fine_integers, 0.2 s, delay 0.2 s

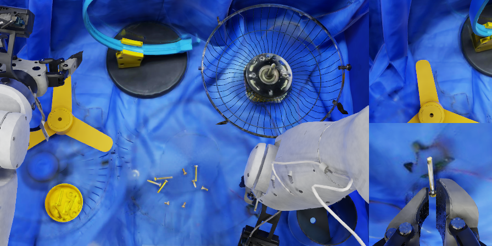R 320 -150 13, 0 0 -100, 34 94 0, 6. L 553 237 207, 79 -12 -61, -16 -99 -1, 120. Camera 186 4 1022, 27 -1 -96, -3 -100 0
32018,-14967,1288,5402,30919,-47,572,55344,23723,20681,27526,-2223,13627,12020

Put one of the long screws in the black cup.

31979,-15172,8345,6396,30759,-92,0,55344,23723,20681,27526,-2223,13627,12020
